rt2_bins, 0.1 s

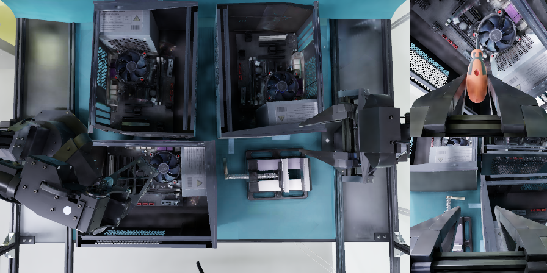R -1 -186 357, 0 71 -70, 100 0 -1, 42. L -104 160 278, 0 0 -100, 71 -70 0, 22. Camera -19 14 830, 5 -2 -100, -1 -100 2

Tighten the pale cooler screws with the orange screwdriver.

0 128 128 128 128 128 128 102 127 128 125 128 128 128 255
